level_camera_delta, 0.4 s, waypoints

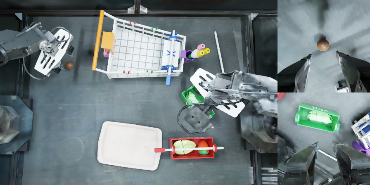R 210 686 86, 0 100 1, -74 -1 67, 24. L -250 798 217, 0 100 0, 50 0 87, 44. Camera 862, 1 99 14, 100 -1 0

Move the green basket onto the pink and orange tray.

R538552439500530499501 L500500500500500500501
